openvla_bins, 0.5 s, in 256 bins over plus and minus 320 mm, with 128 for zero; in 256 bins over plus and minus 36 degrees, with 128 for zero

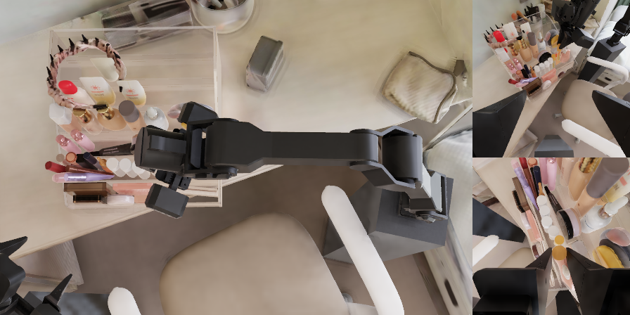R -116 7 1027, -42 4 90, 34 -92 20, 16. L -288 155 876, 47 -45 76, 79 59 -14, 86. Camera 1179, 0 -23 -97

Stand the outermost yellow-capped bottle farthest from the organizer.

129 126 117 128 128 128 36 128 128 128 128 128 128 255
